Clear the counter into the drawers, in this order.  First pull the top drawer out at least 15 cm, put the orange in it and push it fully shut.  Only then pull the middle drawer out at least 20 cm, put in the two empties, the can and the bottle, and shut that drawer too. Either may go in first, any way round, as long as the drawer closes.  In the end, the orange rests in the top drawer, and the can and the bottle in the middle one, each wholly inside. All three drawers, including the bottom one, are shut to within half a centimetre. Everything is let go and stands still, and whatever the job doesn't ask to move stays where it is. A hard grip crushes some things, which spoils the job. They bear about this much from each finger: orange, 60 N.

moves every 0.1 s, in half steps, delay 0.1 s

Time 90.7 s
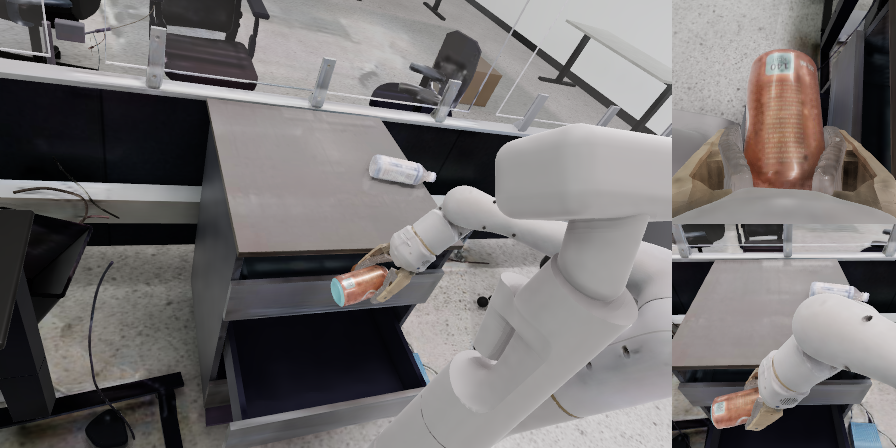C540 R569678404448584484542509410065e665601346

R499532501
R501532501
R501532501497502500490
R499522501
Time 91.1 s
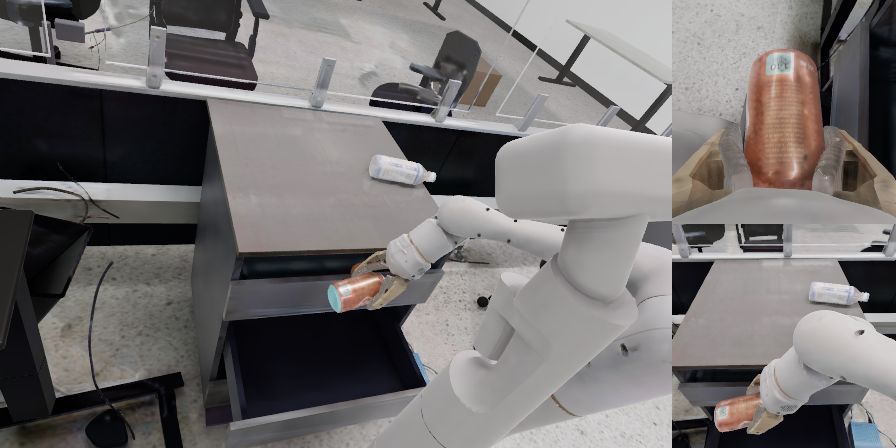C540 R569684404447583484541509409065e664600347

R499522501
R499526501
R500532500499502501490
R499532501
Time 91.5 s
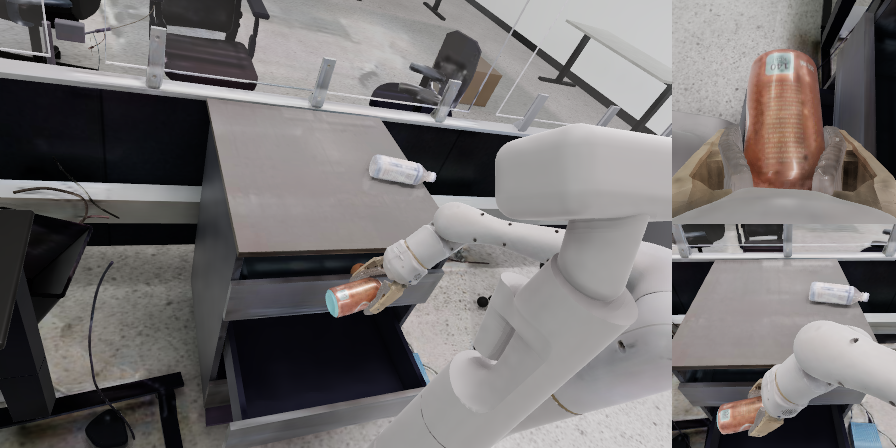C540 R569689404446583484540508409065e663600349

R501532501497500500490
R500532500
R499532501497502500490
R499532501
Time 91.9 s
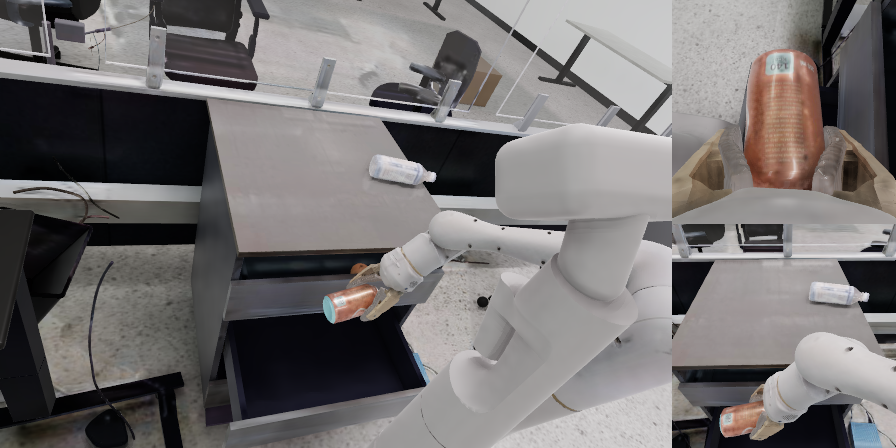C540 R569695404445582483540507408065e662600351

R500522500
R500522500
R499528501499500501490
R499532501
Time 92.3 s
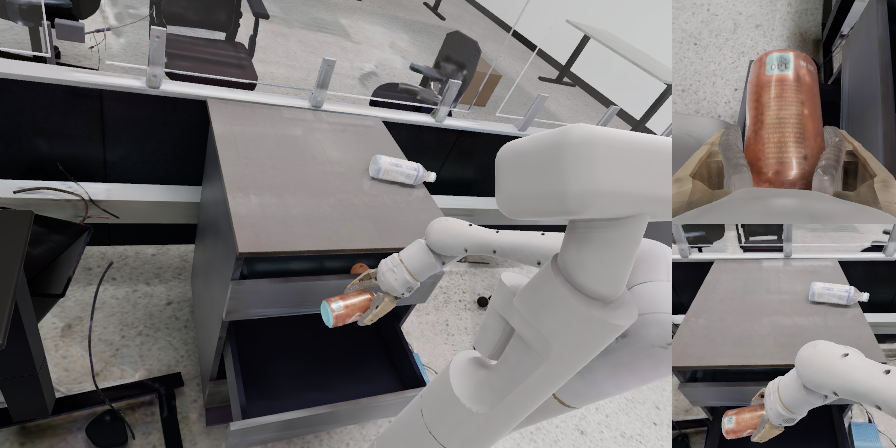C540 R569699404445582483539507408065e661599353

R500532500497502500490
R500532500
R500534500
R500534500497500500490
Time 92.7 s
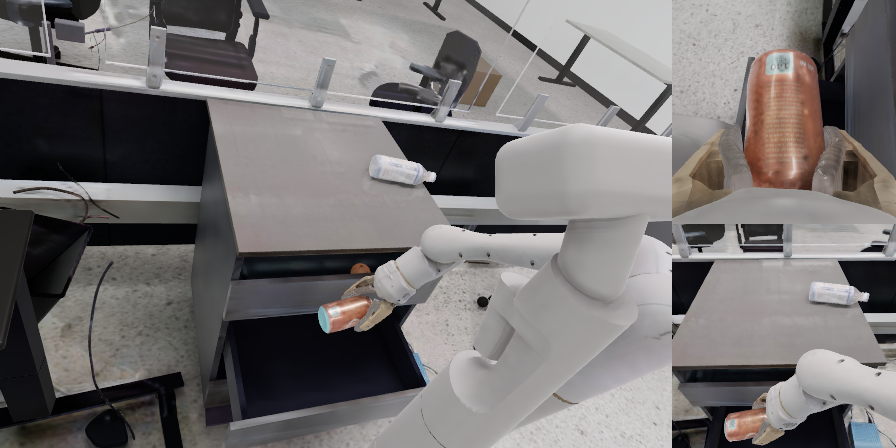C540 R569705404444581483538507408065e659599356

R500532500
R499522501
R499522501499502501490
R499528501
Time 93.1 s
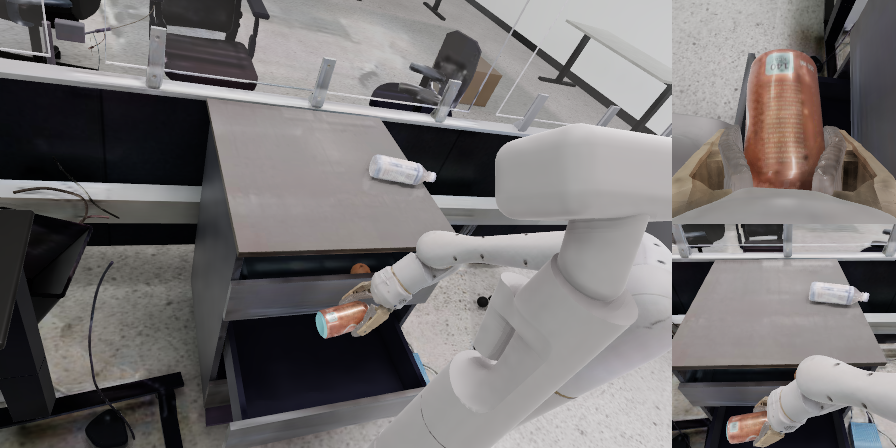C540 R568710404444581482538506408065e657599360

R503534500
R503534500497502500490
R503534500
R503534500
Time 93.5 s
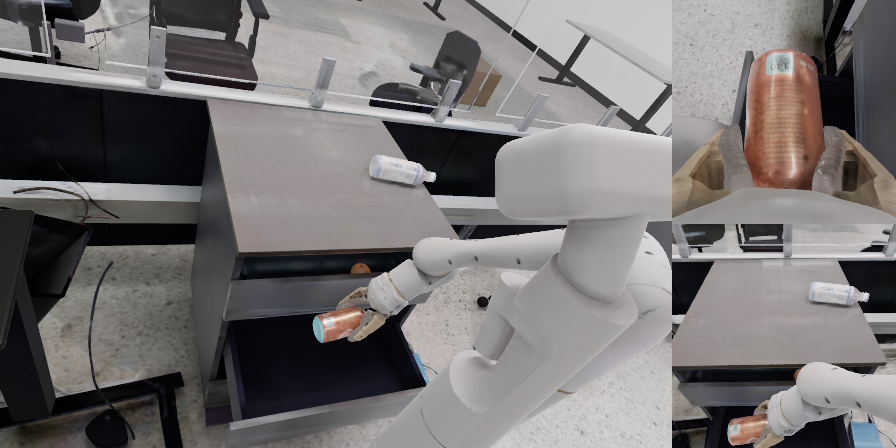C540 R569716404443580482537506407065e655599364

R501532501497502500490
R501532501
R504524501
R503524500
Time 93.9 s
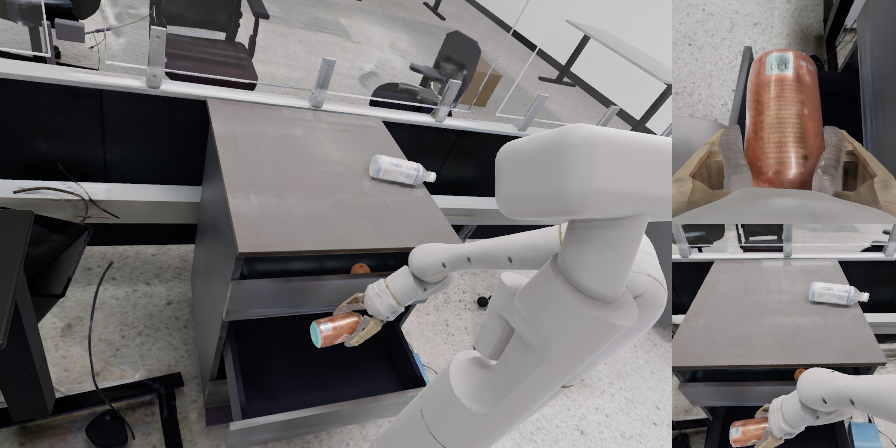C540 R569722404442580481537505407065e651599369

R501528501497502500490
R503534500
R504536501
R504534501497502500490
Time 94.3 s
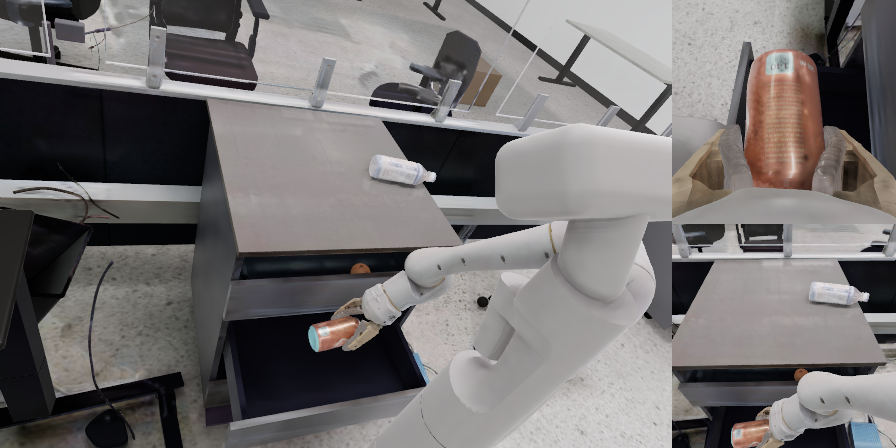C540 R568727404442579481537504407065e649600373

R503534500
R501534501
R501534501497504500490
R501522501e504514523
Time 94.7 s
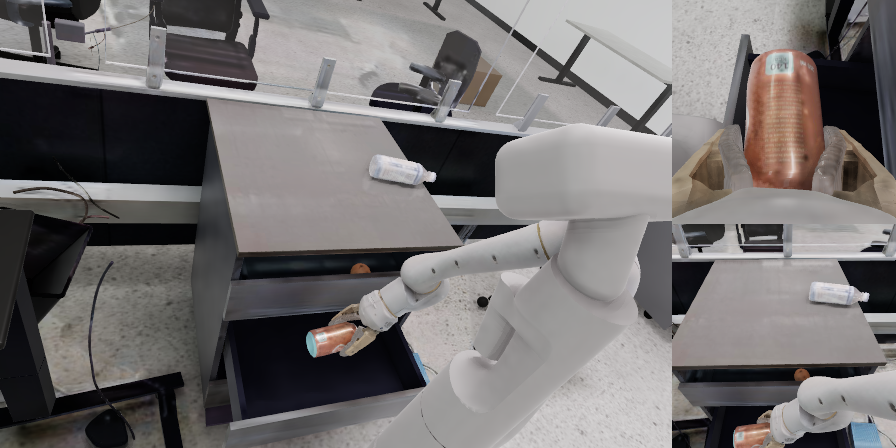C540 R568733404442579481536504407065e648601379

R504522501
R504528504
R503534503497502500490
R500534500
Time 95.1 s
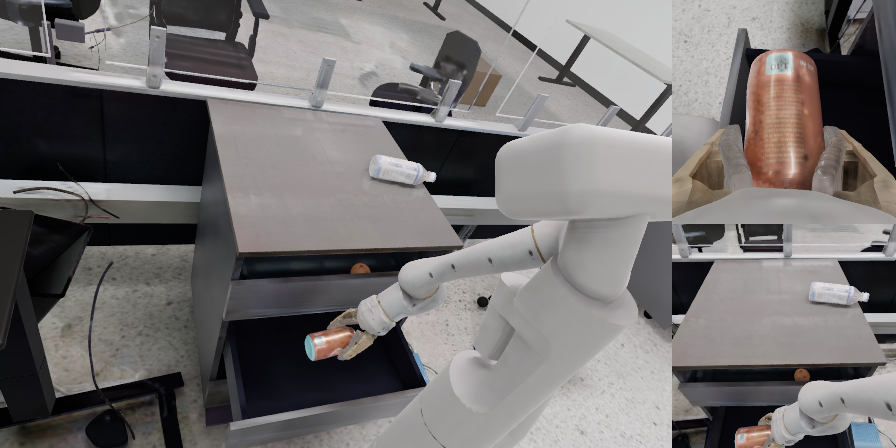C540 R569737405441579480535503406065e648604384

R501534501496502502490
R503532500
R503534500
R501534501
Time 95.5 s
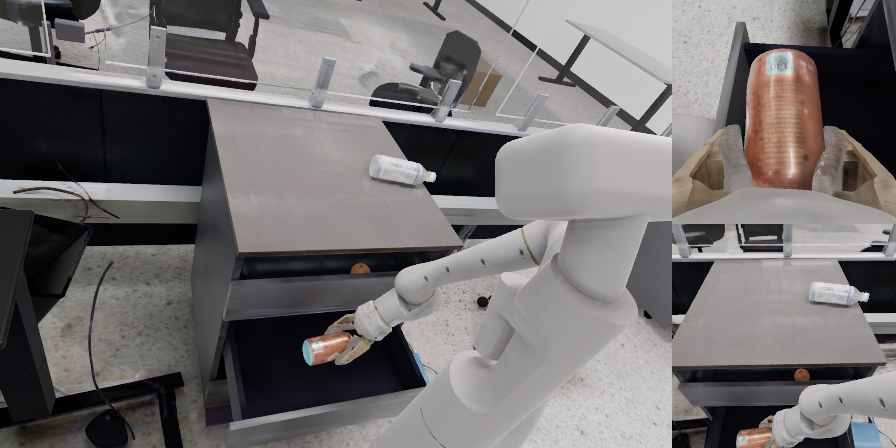C540 R569743404441578480535502406065e647608390

R501522501497502500490
R500522500
R500528500499502501490
R500534500
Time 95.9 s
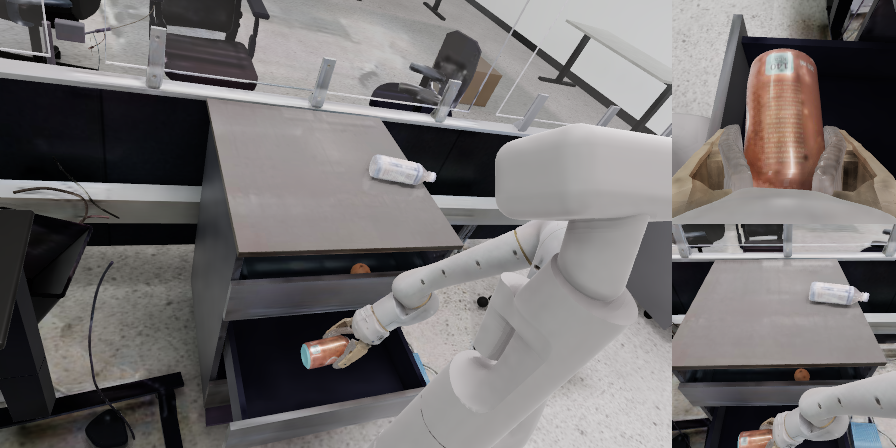C540 R569748405440577479534502406065e647611395

R503534500497504500490
R503532500
R503532500497502500490
R501532501
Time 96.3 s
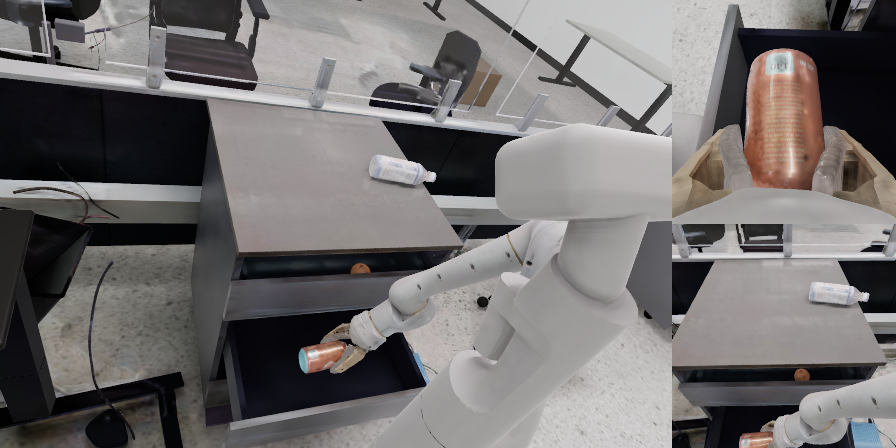C540 R569754405440577480533500405065e648616401

R500534500497502503490
R500524500e512526522
R503524500
R501528501
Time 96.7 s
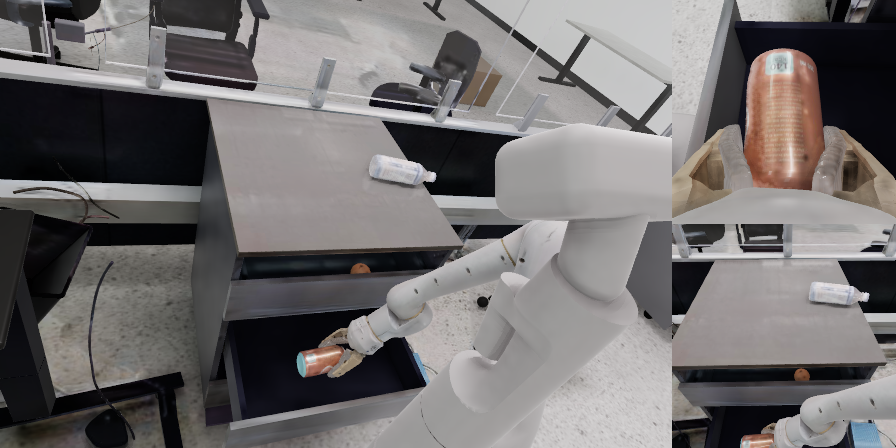C540 R569759405439576479532500405065e649621406

R501534499
R501534499497502500490
R503532500
R503534500
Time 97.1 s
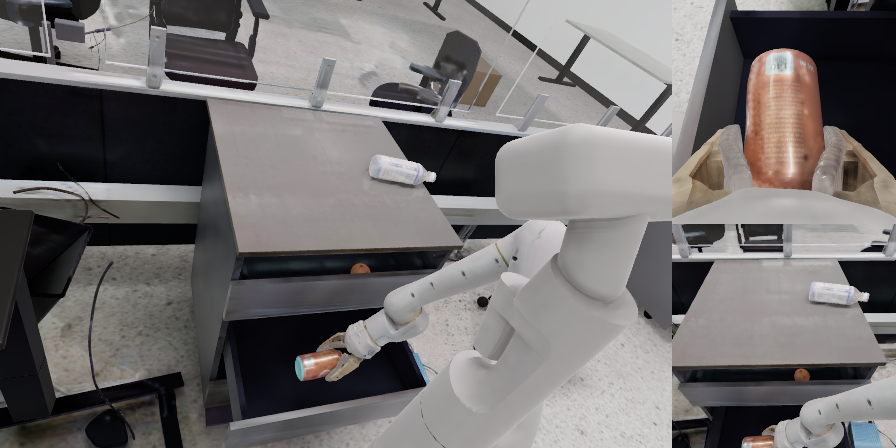C540 R569765405438576479531499405065e650627411

R501534501499502501490
R503534500
R503524500
R501524499497502500490
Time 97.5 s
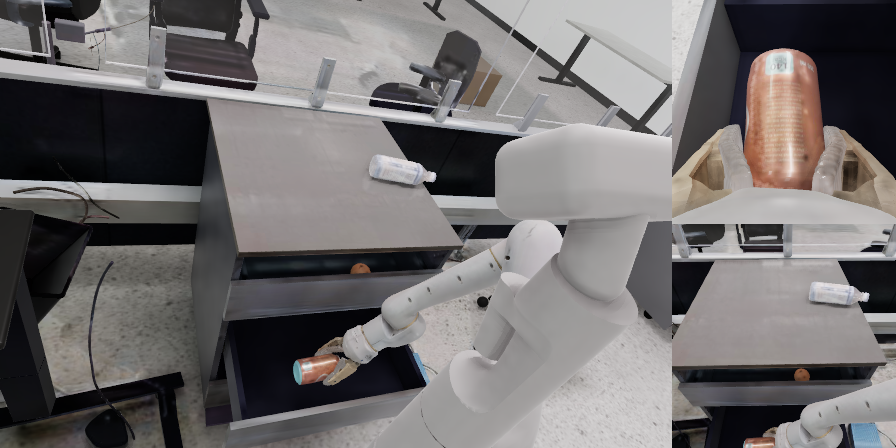C540 R569770405438575479531499405065e651632415

R501528501
R503534500
R503534500497502500490
R503534500
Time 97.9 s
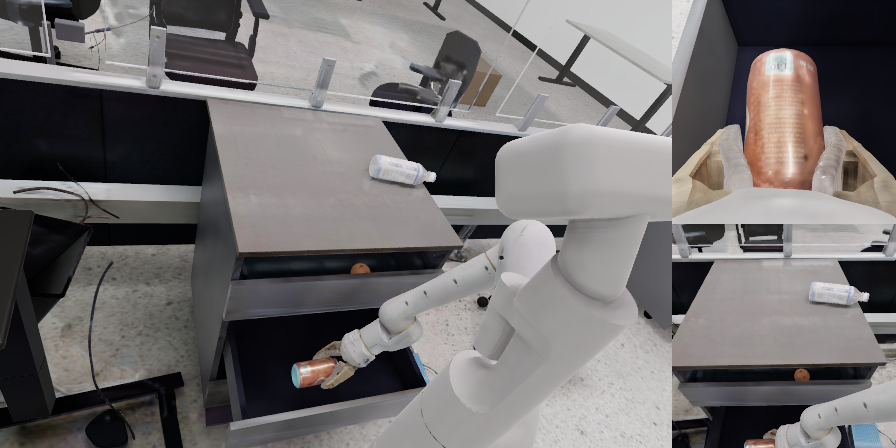C540 R569775405437575478530498405065e652638419

R504534501
R503534500499502501490
R503526500
R503522500
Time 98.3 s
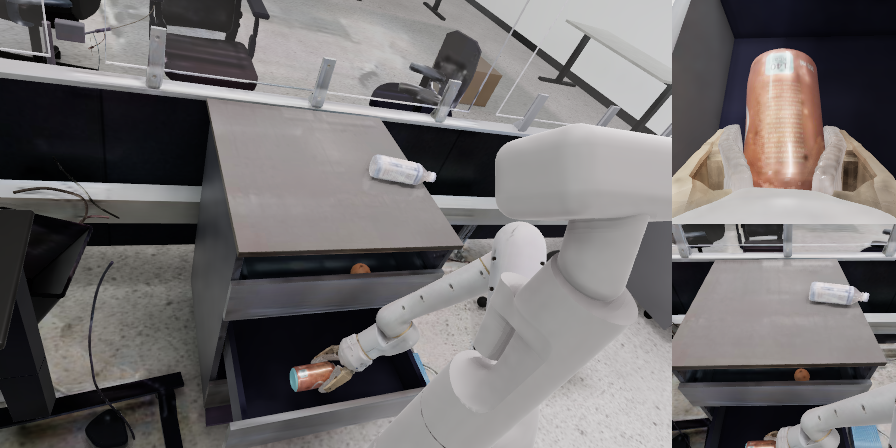C540 R569781405436574478529497404065e652644423

R501522501
R503526500497502500490
R503524500
R503522500
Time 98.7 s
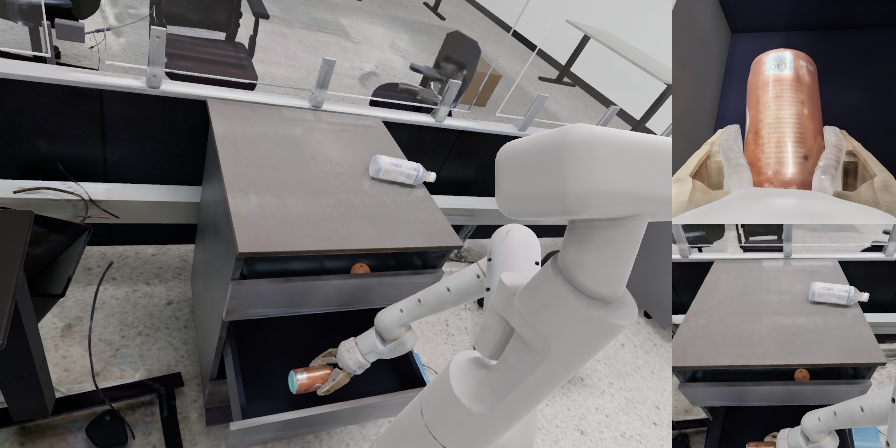C540 R569784405436574478529496404065e653648425

R503516500
R504516501
R504516501
R504516501
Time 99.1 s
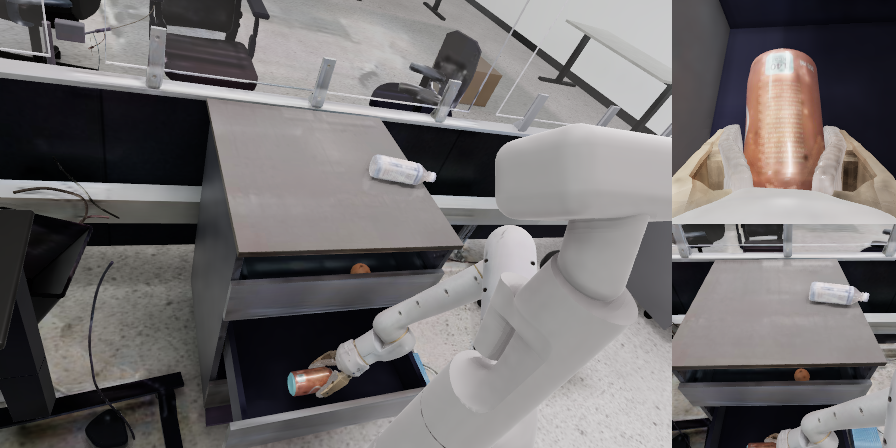C540 R569787405436573478529496404065e653651427

R503514503
R503514503
R503514500
R503512500
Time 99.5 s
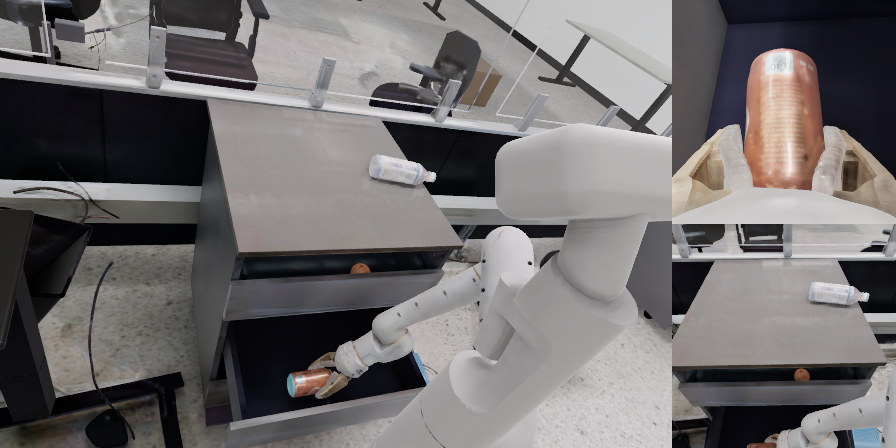C540 R569789405436573478529496404065e653653428

R503512500
R503514503
R503514503
R503514500
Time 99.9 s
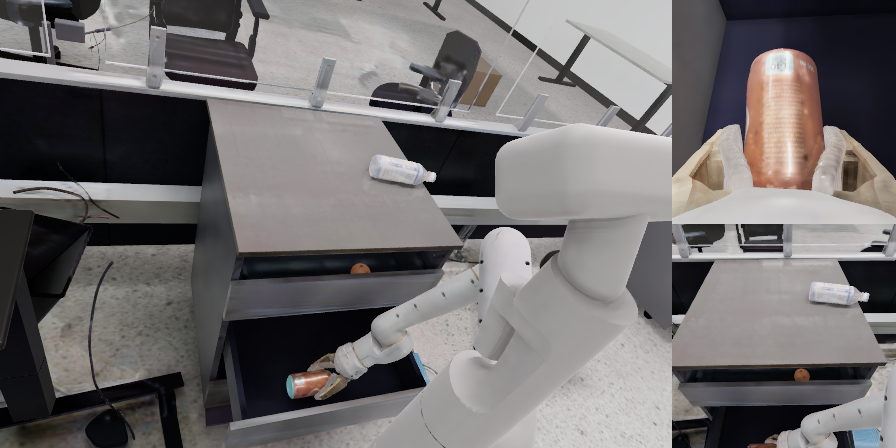C540 R569791405436573478529496404065e653655429

R503514500
R503514500
R503514503
R504510501500500500528
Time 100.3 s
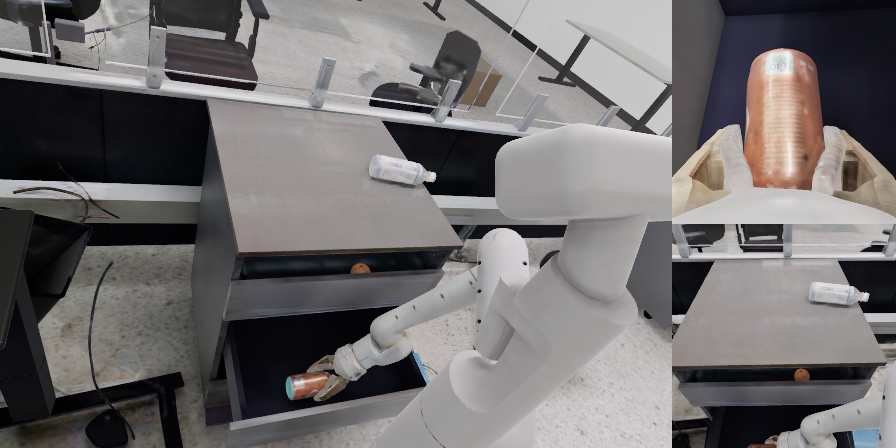C540 R569793405436573478529496404065e653656429

R503506500500500500528
R503504500500500500524
R503504500500500500506
hold
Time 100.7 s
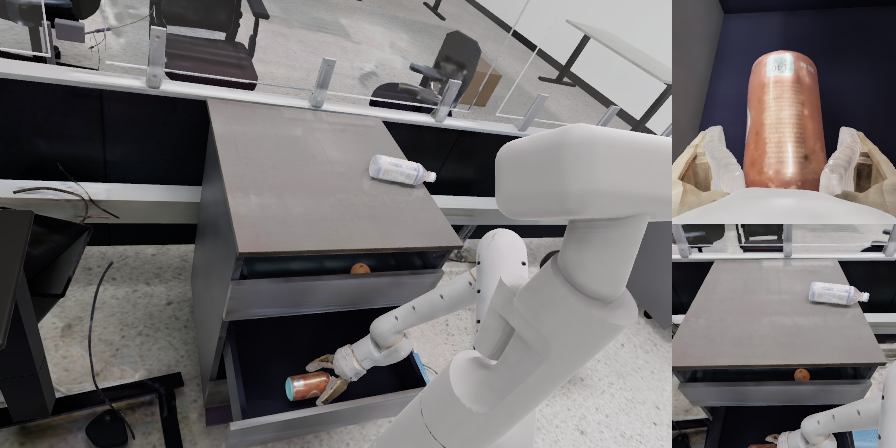C540 R569793405436573478529496404092e653657430

hold
hold
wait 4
R506488500
R510478501
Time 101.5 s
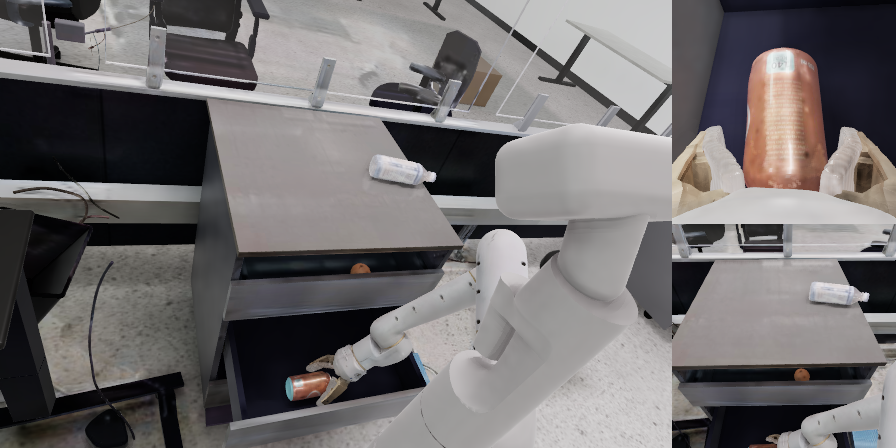C540 R570793405436573477529495404092e654656429

R514472502500500497500
R511476502
R509476503
R511474502
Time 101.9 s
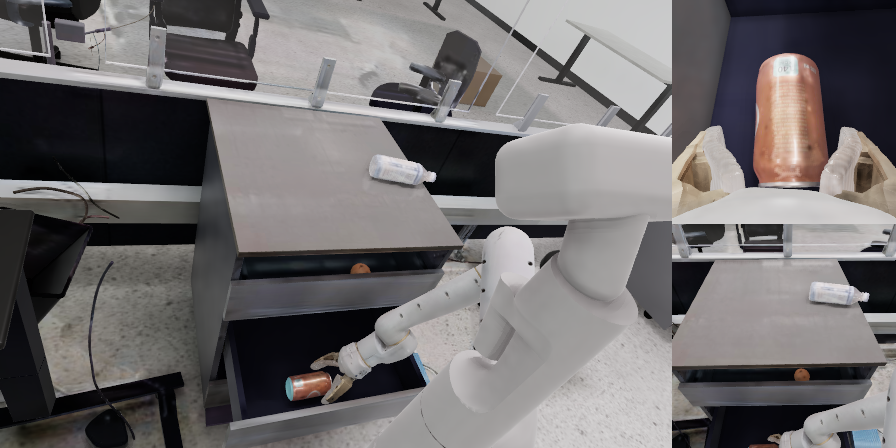C540 R572788405437574477529495404092e654651426

R514472502499500499500
R516470504
R513470504500500497500
R511470502
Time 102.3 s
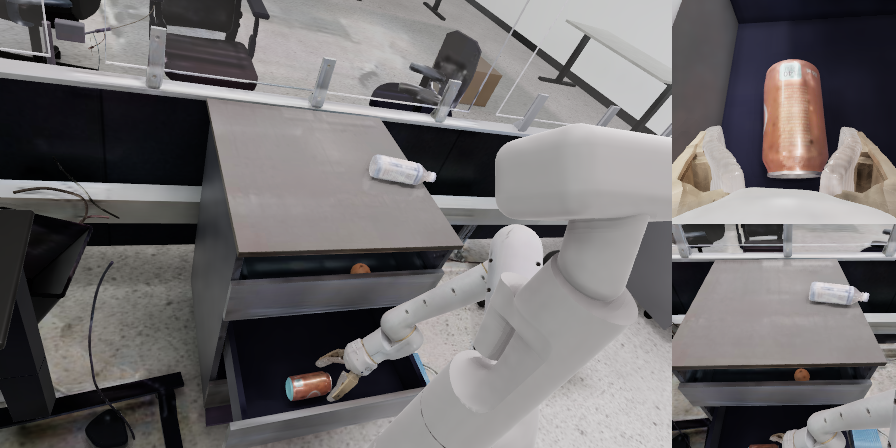C540 R575783405437574476529493404092e654645423

R511470502500498497500
R509482503
R506482503
R508476500
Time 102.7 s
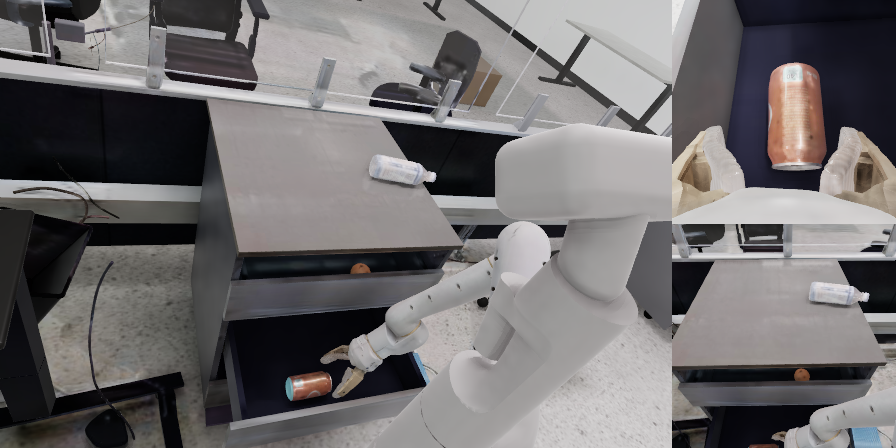C540 R577779405438575475530493405092e654639419

R511472502499500499500
R513470504
R513470504500500497500
R513470504
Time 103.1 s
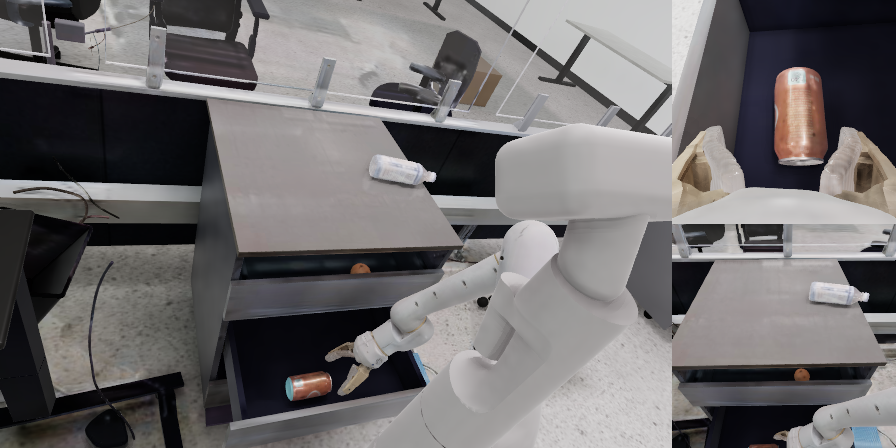C540 R580774405439575474530491405092e653633416

R511470502500498497500
R511472502
R509472503
R509472503
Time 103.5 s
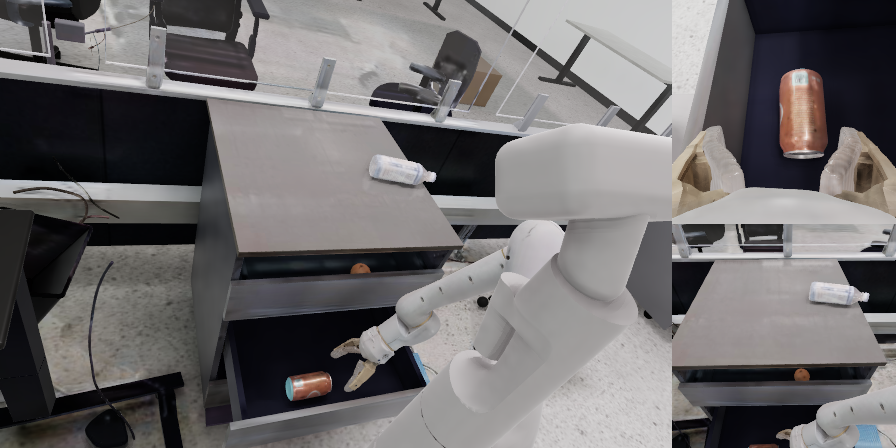C540 R582768405440576473530491405092e653627411

R510470504500500497500
R510470504
R507468504
R509470505
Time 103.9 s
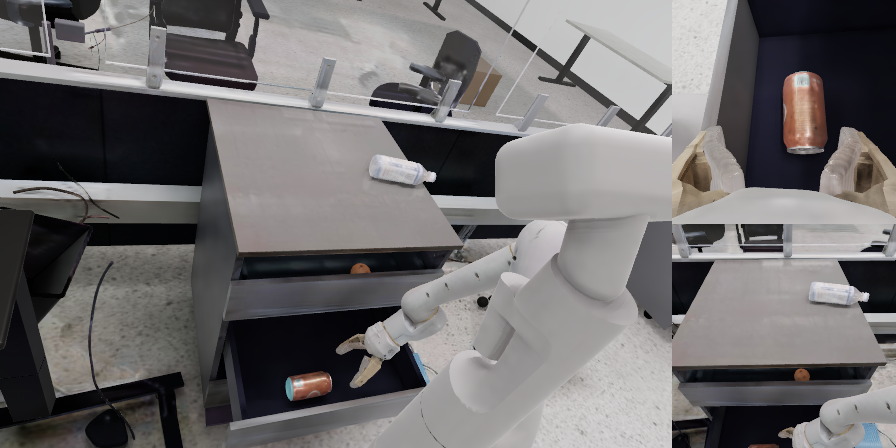C540 R585763405441576473530490405092e652622406

R509470505500500497500
R509470503
R506470503
R506470505
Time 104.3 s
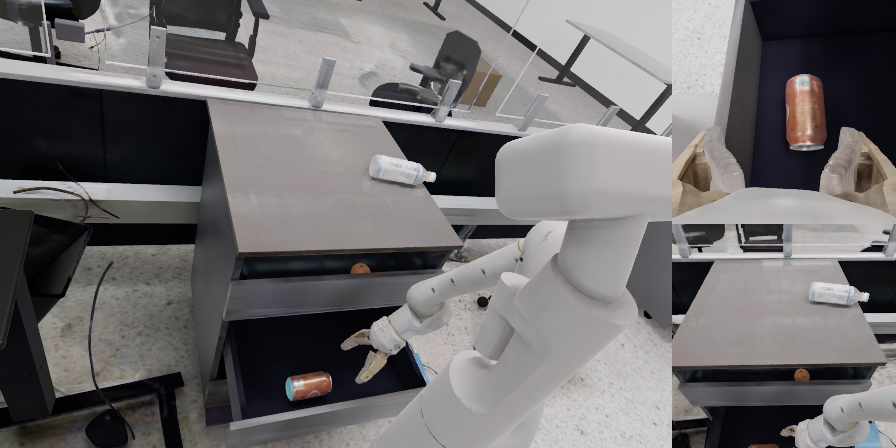C540 R587757405442577473530489405092e652617401

R507470507504500498500
R507470507e509476462
R506468505503502497500
R504468507
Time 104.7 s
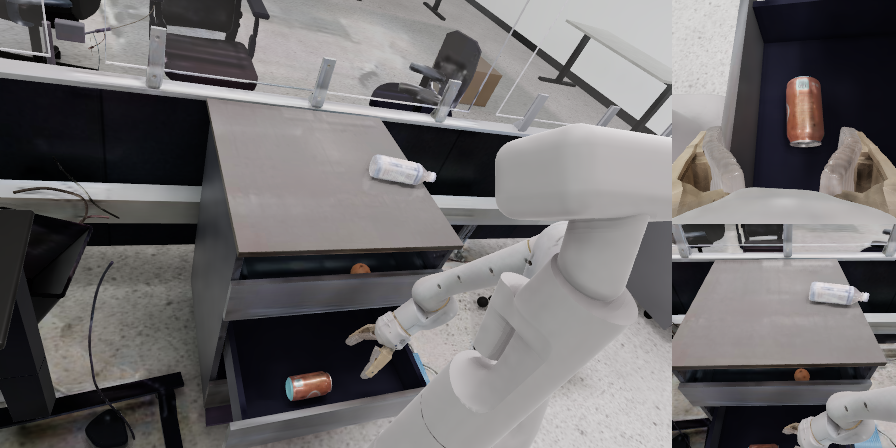C540 R588752406443578474529490405092e652613395

R506468505
R506470505503500500500
R506470505
R506470505504500498500
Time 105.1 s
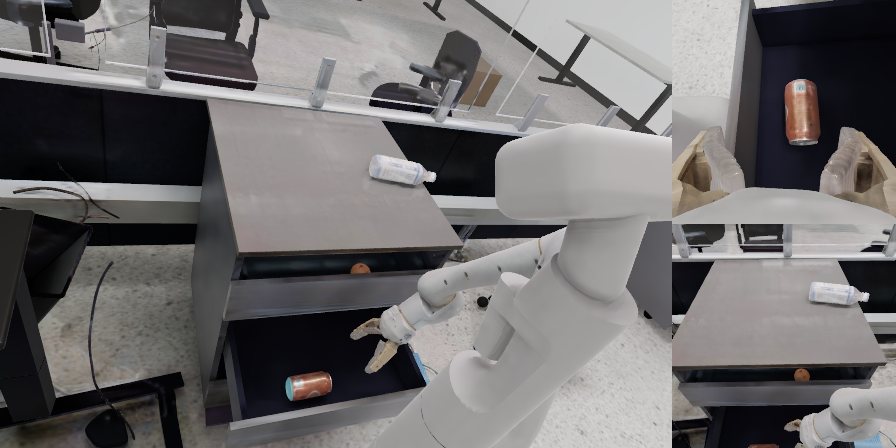C540 R590746407443578475528490405092e653609388

R504470507
R503468506504502498500
R503468506
R503468506
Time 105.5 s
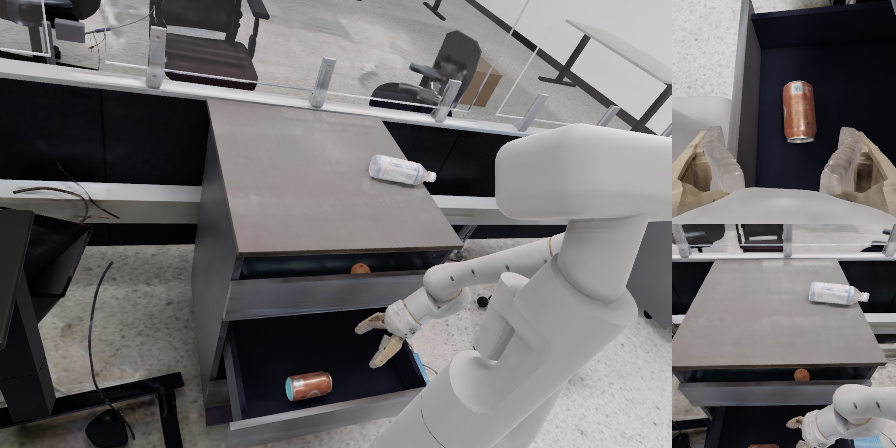C540 R591740408443579477527492404092e654605382

R504470507504500498500
R503470508
R503468506
R502468507503502500500
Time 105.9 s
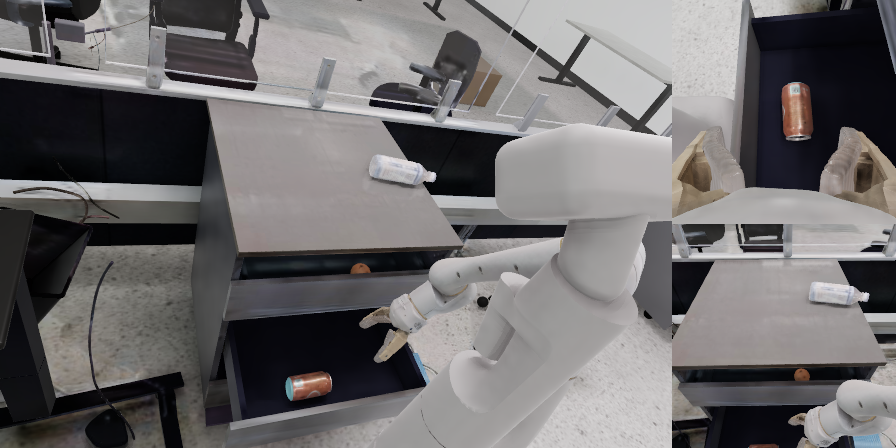C540 R592735409444580478527492404092e655603376

R503468508
R504468507
R502468507504500498500
R502468507
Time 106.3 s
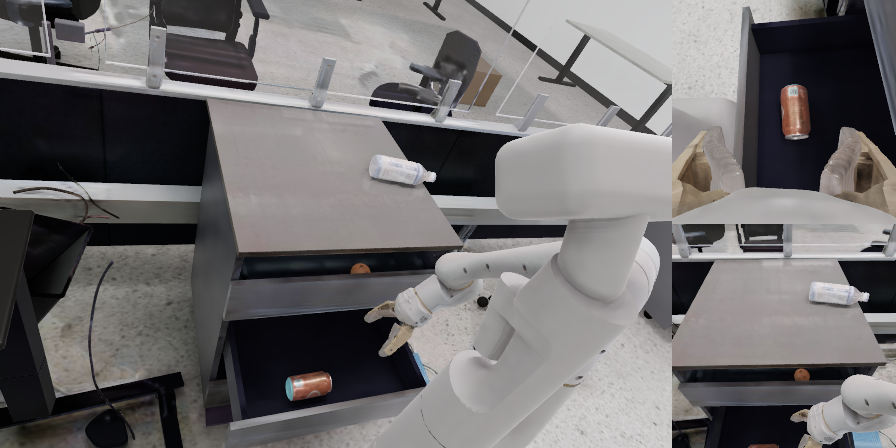C540 R593729410444580480525493404092e656601370

R502468507
R503470508503502500500
R503470506
R503468506504500498500
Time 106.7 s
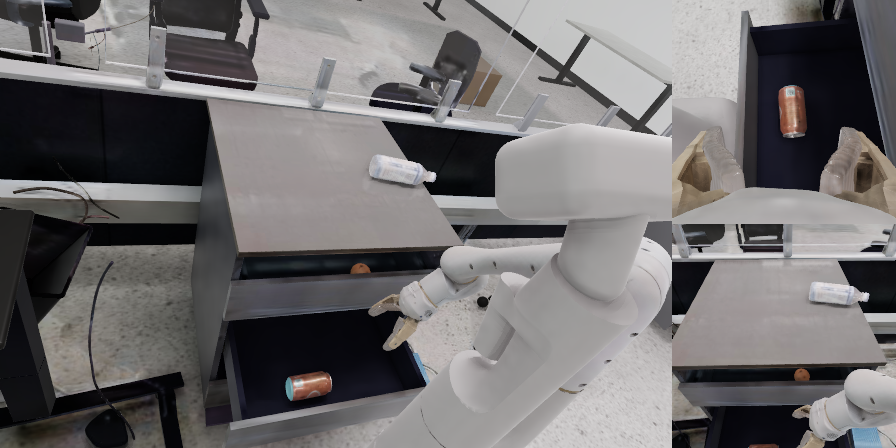C540 R594724411444581481525494403092e657600365

R503468508
R502468507504502498500
R503468506
R503466506
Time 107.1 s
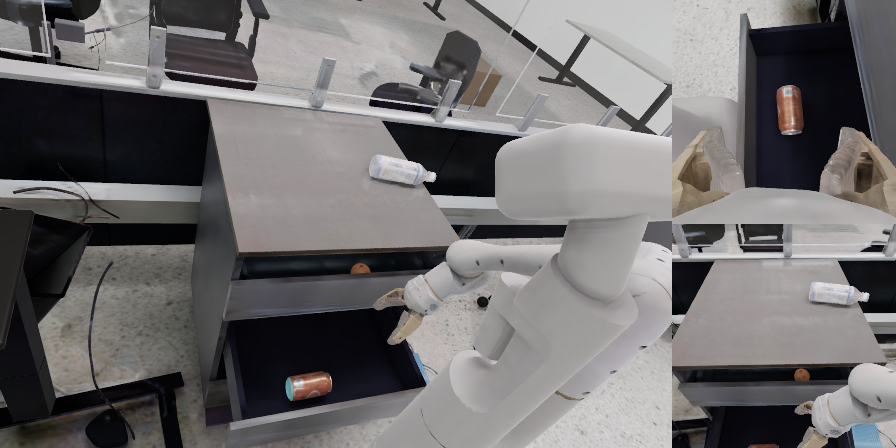C540 R596718412445582483524495403092e659599359

R503468508503500500500
R502470507
R503470506503502500500
R503470506
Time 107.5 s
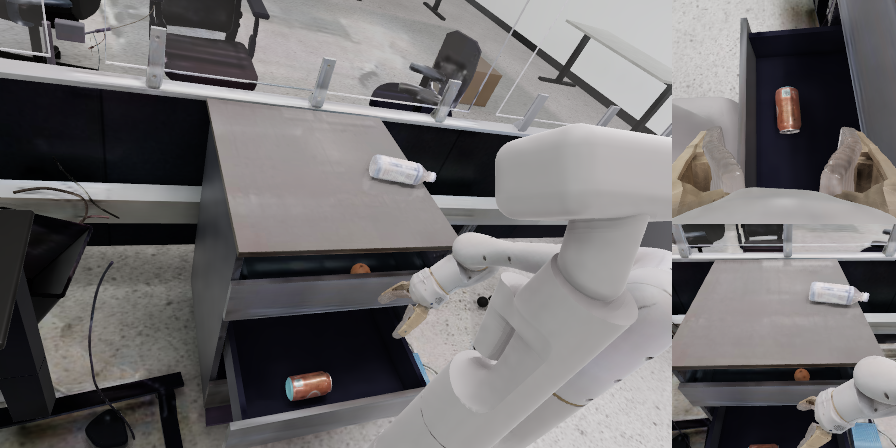C540 R597712413446582484523496403092e660599355

R504468507504500498500
R504468507
R504468507503502500500
R504468507
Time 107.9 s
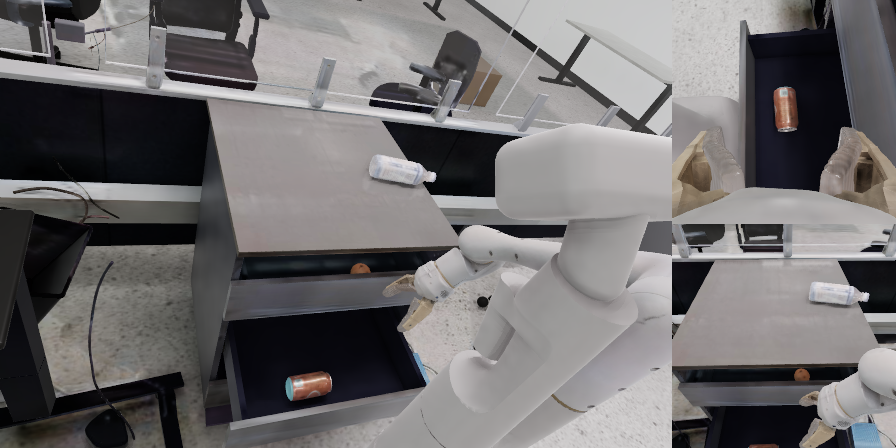C540 R598706415446583485523497403092e662599350

R506468505504502498500
R506470505
R504470504
R504470507503502500500
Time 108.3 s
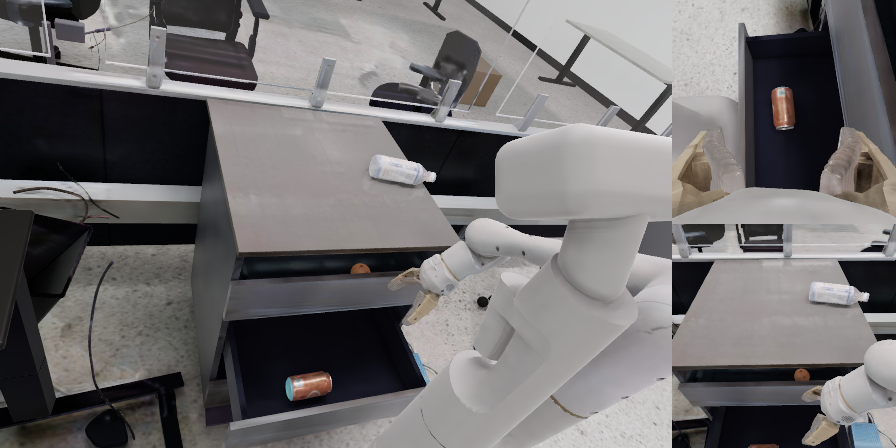C540 R599701416447584486522498402092e663599347

R504468507
R506468505503502500500
R506468505
R506468505504502498500
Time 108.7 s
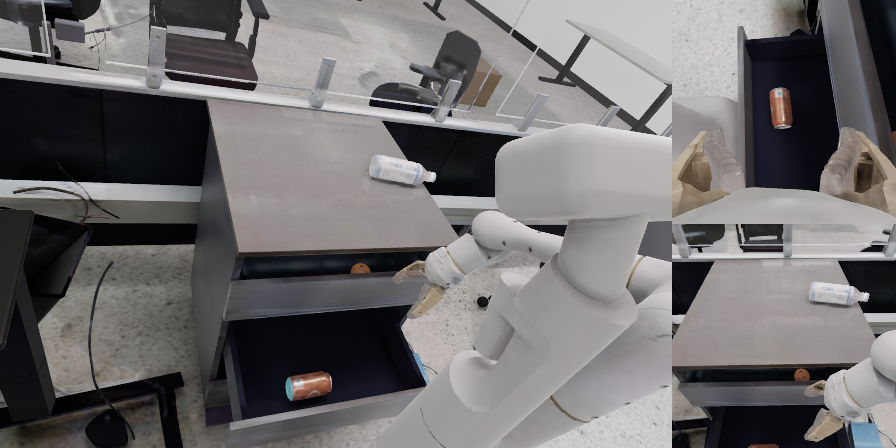C540 R600695417447584488521499402092e663599344

R504470507
R504470504
R506470505503502500500
R504470507
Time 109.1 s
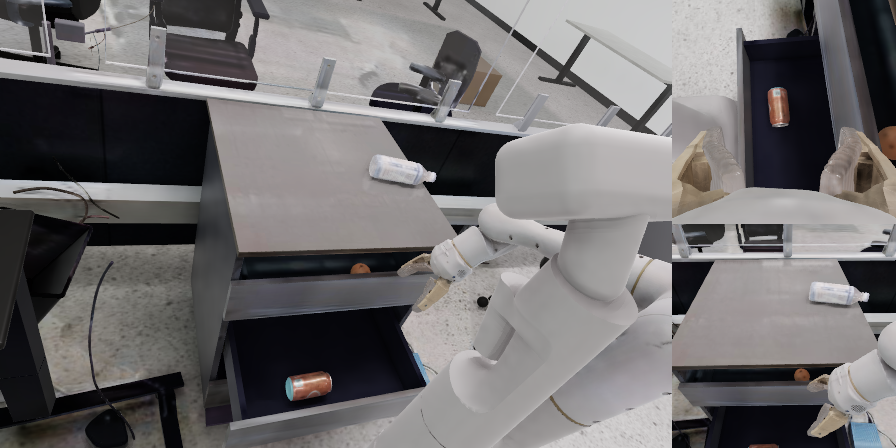C540 R601689418448585490520500402092e664599341

R504470507
R506470508503502500500
R506468508
R506468505504502498500
